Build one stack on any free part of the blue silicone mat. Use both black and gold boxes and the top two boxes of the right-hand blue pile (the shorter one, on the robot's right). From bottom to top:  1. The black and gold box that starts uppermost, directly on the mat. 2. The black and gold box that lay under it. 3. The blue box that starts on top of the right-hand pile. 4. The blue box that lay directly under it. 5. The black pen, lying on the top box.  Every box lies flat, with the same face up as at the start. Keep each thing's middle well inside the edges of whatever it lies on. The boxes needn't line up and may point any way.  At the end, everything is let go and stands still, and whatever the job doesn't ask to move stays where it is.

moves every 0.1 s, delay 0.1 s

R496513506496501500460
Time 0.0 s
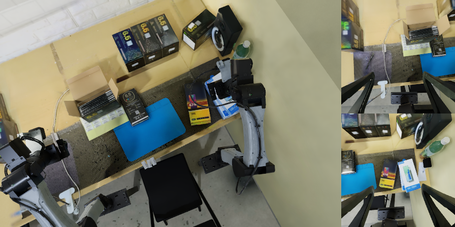C576 R552709331479586547593501538098 L391707270483589541591498542098

R492526511492503500460
R489539517489504499467
R489535516490504499487
R489533513491505499493
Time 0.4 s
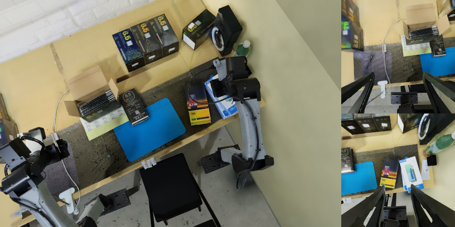C576 R549719334480590538593505537047 L391707270483589541591498542098

R489533511491506499500
R487539509489506498500
R490533508491506498500
R491534505490506497500
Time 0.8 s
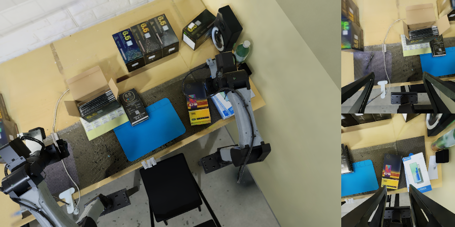C576 R545730337482594528594509533047 L391707270483589541591498542098

R491535503490506497500
R488542501488506496500
R492534500491505496500
R493534497491506495500
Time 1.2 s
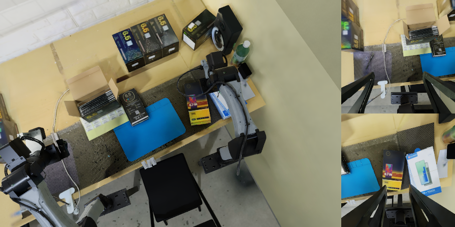C576 R541741338484597518595510528047 L391707270483589541591498542098

R493534495491506495500
R491540494488506494500
R494534494489505494500
R496529493491505494500
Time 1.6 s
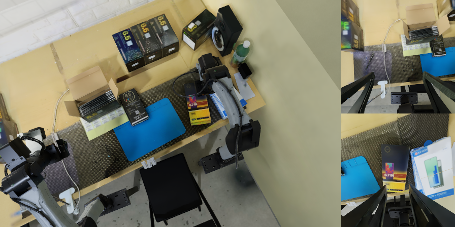C576 R538751337488599509597510524047 L391707270483589541591498542098

R498524491493505495500
R498523489493504494500
R499523490492503494500
R500520491493503494500
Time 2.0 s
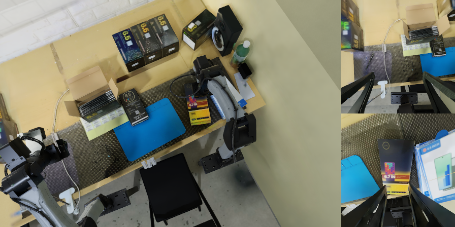C576 R536757336490599504598508520047 L391707270483589541591498542098

R501517491494503495500
R502515490494502495500
R502512490494502495500
R501512490494502495500
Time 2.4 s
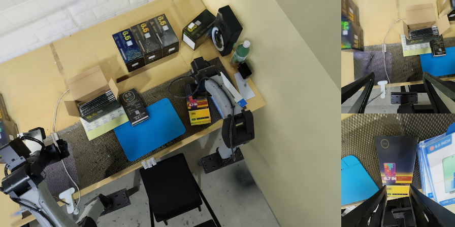C576 R536760335492600502598508519047 L391707270483589541591498542098

R501513490494503495500
R501511489494502496500
R502509489494502496500
R502507490495501497500
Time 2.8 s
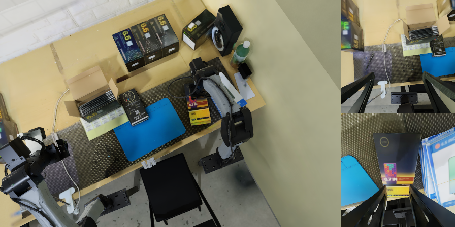C576 R535762335492600500598508517047 L391707270483589541591498542098

R502506490495501497500
R502506490495500497500
R502506490495500497500
R502506490495500497500
R502506490495500497500
R502506490495500497500
R503505491496500497500
R503503492497501497500
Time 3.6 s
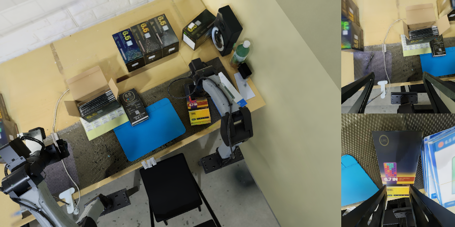C576 R535763334493600499598507517047 L391707270483589541591498542098

R503501494498501498500
R503500495
R504499496
R504499496
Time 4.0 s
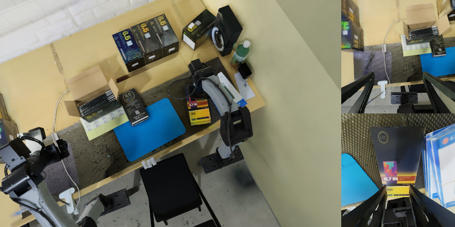C576 R535764333493600498598507516047 L391707270483589541591498542098

R503499496
R503499496
R503499497
R503499497
R503499497
R503499497
R503499497
R503499497
R503496511498500498500
R502493526497500498500
R500490539
R499493545
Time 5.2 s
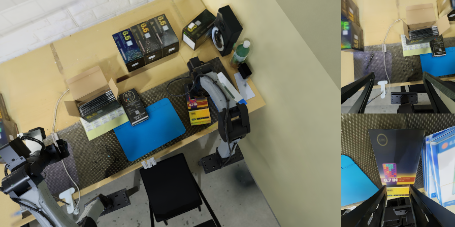C576 R533764339495600495599505516047 L391707270483589541591498542098

R501496543500500499500
R501501541
R499506541
R499510540499497500500
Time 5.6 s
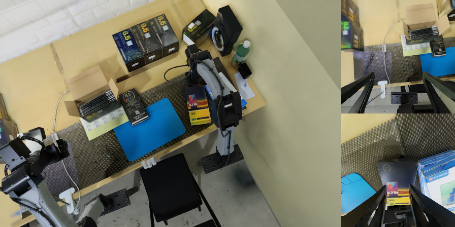C576 R531765353496600495599504514047 L391707270483589541591498542098

R499509535499497500500
R498514533502497501500
R498516530504498501500
R499514525504498501500
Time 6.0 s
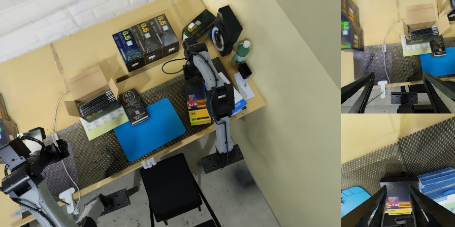C576 R529770362496600494599504516047 L391707270483589541591498542098

R501516520504499501500
R502517515504499501500
R503517511503499501500
R504519507
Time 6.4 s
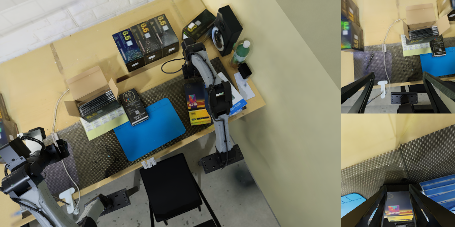C576 R529776364497600494599504516047 L391707270483589541591498542098

R504518508
R504517509
R503515511503499502500
R503515510503499502500
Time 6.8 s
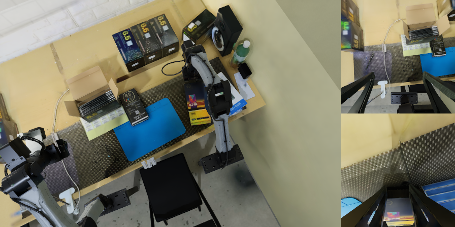C576 R529779364497600494599504516047 L391707270483589541591498542098

R503513510502499501500
R503513510503499501500
R503512511503499502500
R503509510503499502500
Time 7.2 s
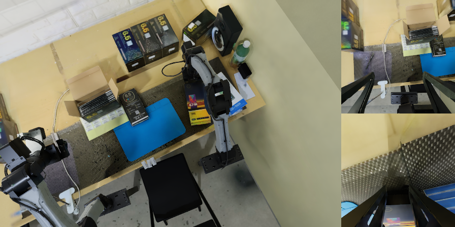C576 R529782364497600495599504516047 L391707270483589541591498542098

R503507510503499502500
R503506509503499502500
R503506508
R503505507
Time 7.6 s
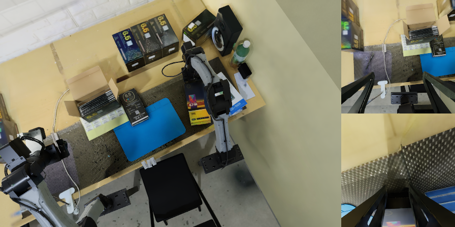C576 R528782365496600495599504516047 L391707270483589541591498542098

R503503508
R503503508
R503502508
R503502508
R503502508
R503502508
R503502508
R503502508
R503502508
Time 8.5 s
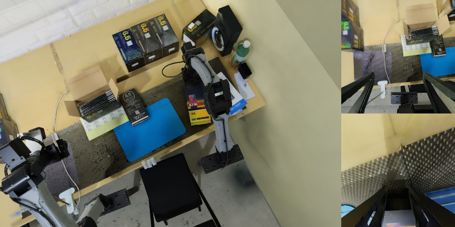C576 R528783365496600496599504516047 L391707270483589541591498542098

R503502507
R502502504
R500502502
R498502500
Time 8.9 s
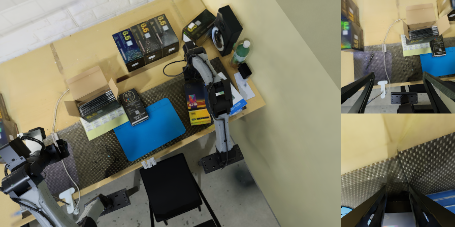C576 R530783367495600498598505517047 L391707270483589541591498542098

R498501499
R498501499
R498501499
R498501499
R498501499
R498501499
R498501499
R498501499
R497495492498500501500 L500502515502500501474
R495488485 L500504530504500502474
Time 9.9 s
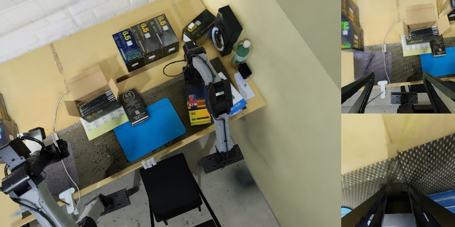C576 R530783367495600498598505517047 L391707270483589541591498542086

R493482478497500502500 L498506544506499503486
R494478480 L496505541506498503500
R493475479499501503500 L498504542508497502500
R492478475497501503500 L503502543509497502500
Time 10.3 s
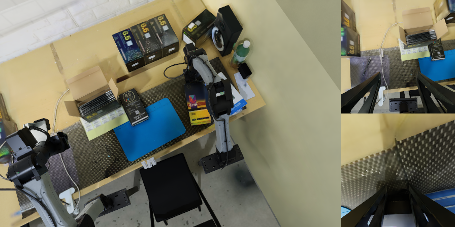C576 R531784363496600495598504517047 L392710281483588544591498541073

R492482471495501504500 L508503548510498502500
R491483477497501503500 L505502538508498501500
R492484480500501503500 L506504537509497501500
R494485482503501502500 L510504539510497500500
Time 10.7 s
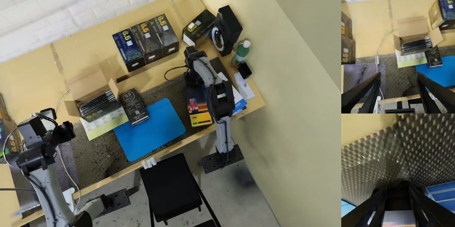C576 R531784357496600491598506517047 L395712291482585549592496540073

R495486483505501502500 L517506545510498500500
R494486488505501502500 L512503537508498500500
R494487494509502502500 L512504535509497500500
R495488498514502502500 L516504535510497499500
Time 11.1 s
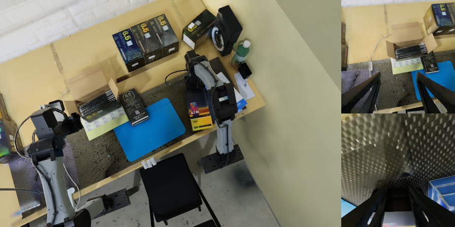C576 R532784353495600493598506517047 L400715301483583554592493539073

R496489497517502502500 L523507540511498498500
R496488500514502501500 L517504533509498499500
R495487503512502501500 L517504532509497498500
R496488503510502501500 L521504532510497498500
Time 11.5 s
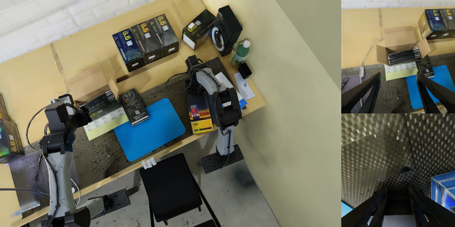C576 R532785351493600503598506517047 L407718309485580558592489538073

R497487500510502501500 L529507536511498497500
R497486499508502501500 L522506529509498498500
R498489495501503500500 L522505528509497497500
R499492490494503500500 L525503528510497496500
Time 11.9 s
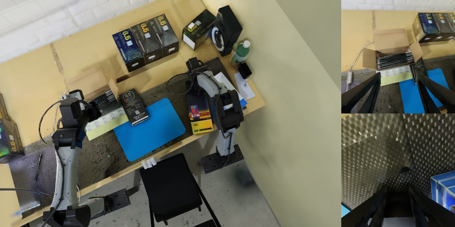C576 R532785350492599508598506517047 L415721315488577562592485537073

R501494486488504499500 L534506530511498496500
R500494486488504499500 L526505525509499497500
R501495481488504499500 L525506523509498496500
R501493475488504500500 L528504523510497495500
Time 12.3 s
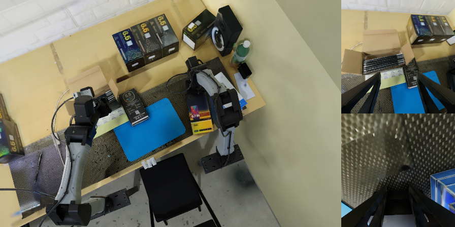C576 R533784350494600503599505516047 L425725320491574567592480534073

R503492470487504500500 L536507524510498494500
R501492473488504500500 L530505520508499495500
R501491480496504501500 L528505518509498495500
R500491487504503501500 L530505517510497494500
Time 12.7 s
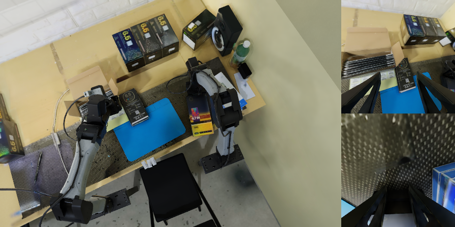C576 R534784346495600497599505514047 L434728324495571570591474532073

R500490491510503501500 L538507518510498493500
R499487497510503501500 L531505516508499494500
R499487501510503501500 L530504514509498494500
R499487502510503501500 L532504512509497493500
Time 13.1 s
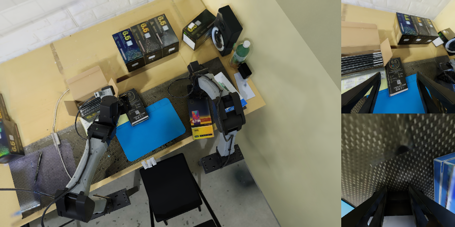C576 R535785343494600501599506513047 L444732326500568573590468530073

R500486500511503501500 L540507511510498492500
R500486500509503500500 L533505510508499494500
R499483502506502500500 L531505508508498493500
R498480504504502499500 L532504507509498492500
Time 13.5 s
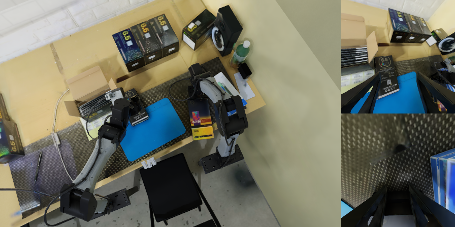C576 R535784342493600507599506512047 L455736326504565576588462527073

R498476505504502499500 L540507505509498491500
R498476505504502499500 L533505505507499492500
R498476505504502499500 L532505504507499491500
R499478505504502499500 L532503502508498490500
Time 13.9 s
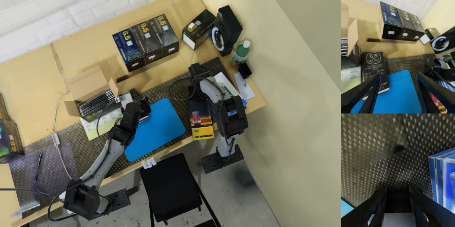C576 R536783342493600506599506512047 L466739325510562578586456524073

R499478505504502499500 L538507499508498490500
R498478506504502500500 L532505499507499492500
R498479506505502500500 L531505498507499491500
R498480505505502500500 L531503496507498490500
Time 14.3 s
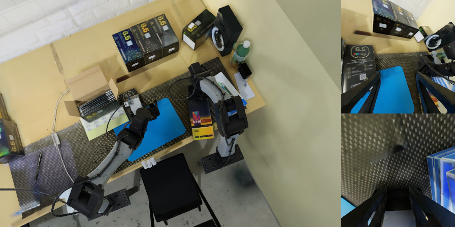C576 R536782343494600506599505512047 L476743322515558580583449521073

R499481505505502500500 L537506494507499488500
R499481505505502500500 L532504495506499491500
R498480508506502500500 L530505493506499490500
R497480511507502501500 L530504492506499489500
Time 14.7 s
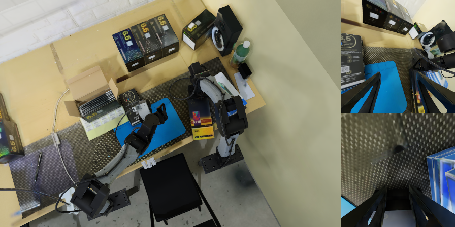C576 R536782343494600506599505512047 L485746319520555581580443519073

R496480514508502501500 L536507487506499488500
R496480514508502501500 L529505491505499490500
R496480514508502501500 L528504489505499489500
R496480513508502501500 L528503487505499488500
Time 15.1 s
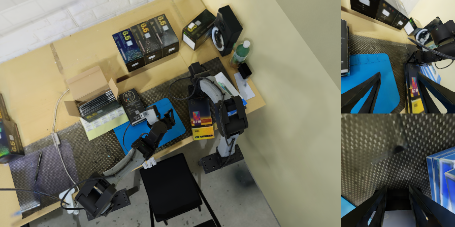C576 R536782343494600506599505512047 L494750313527552581576436516073

R496480513508502501500 L532506482505499487500
R496482511508501501500 L527505486504500489500
R496484509507501501500 L526505485504500489500
R496485509506501501500 L525503484504499487500
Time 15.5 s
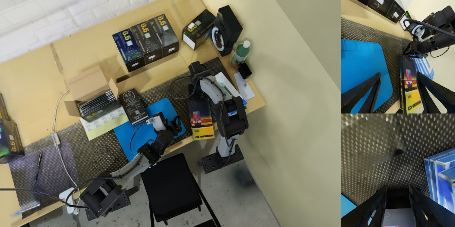C576 R535781344494599508599505512047 L502754307533548581570430513073

R497486508505501501500 L529506478503499486500
R497487508505501501500 L525504482503500489500
R496486508506501501500 L523504481503500488500
R496487508506501501500 L521504480503499487500
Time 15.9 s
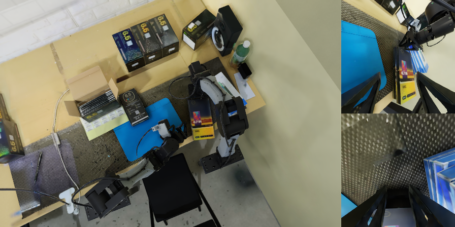C576 R535781344494599508599505512047 L510757299539545580564424511073

R496487508506501501500 L524507474502500486500
R497487508505501501500 L521505479502500489500
R497487507505501501500 L519503478501500488500
R497487507505501501500 L517503477501499486500
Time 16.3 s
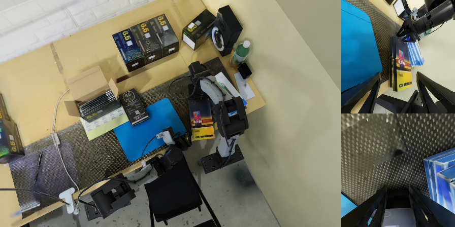C576 R535781344494599508599505512047 L516761290546541579557418510073

R496487508505501501500 L519508471500500486500
R496487508506501501500 L517507476500500489500
R496487508506501501500 L513505480500500489500
R496487508506501501500 L510501484501499489500
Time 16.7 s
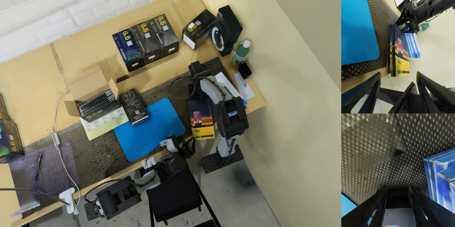C576 R535781344494599509599505512047 L520765282551540577551415510073

R497487507505501501500 L509504483501499490500
R497487507505501501500 L509505482500500491500
R497488506505501501500 L508503485500499492500
R497490506504501501500 L505500491500499493500
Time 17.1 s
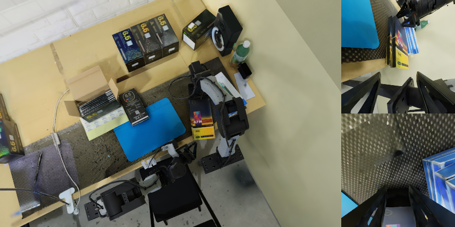C576 R535780344493599510599505511047 L522767277554538575546412510073

R497491506504501501500 L506498493501499493500
R497491505504501501500 L505497493501499493500
R497491505503501501500 L506497493501499494500
R497491505503501500500 L505496493501499494500
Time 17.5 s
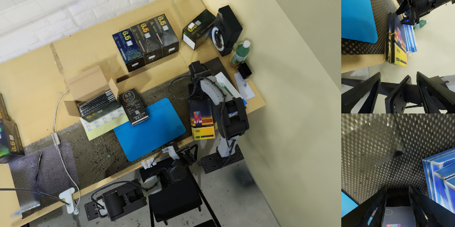C576 R535779344493599510599506511047 L523767275556535575542410510073

R497491505503500500500 L504499495501500496500
R497491506504500501500 L502503496500500498500
R497492505504500501500 L502504497
R497492505503500501500 L502504497
